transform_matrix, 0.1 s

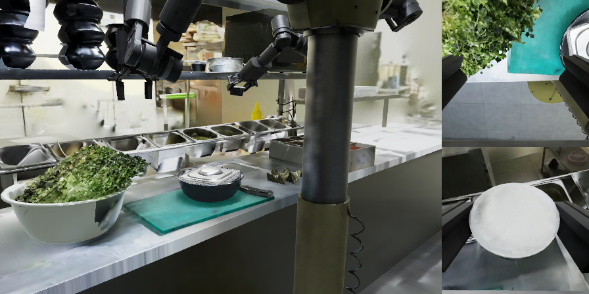R 544 -128 398, 85 -12 -52, -18 -98 -8, 66. L 407 420 375, 0 0 -100, 3 -100 0, 78. Camera -590 922 444, 75 -63 -19, -65 -76 0
right matrix: 0.501 -0.185 0.846 0.544 -0.161 -0.980 -0.118 -0.128 0.850 -0.077 -0.521 0.398; gripper: 0.066
left matrix: 1.000 0.027 -0.001 0.407 0.027 -1.000 0.002 0.420 -0.001 -0.002 -1.000 0.375; gripper: 0.078

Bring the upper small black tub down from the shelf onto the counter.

right matrix: 0.454 -0.223 0.863 0.573 -0.190 -0.970 -0.150 -0.182 0.871 -0.095 -0.483 0.321; gripper: 0.060
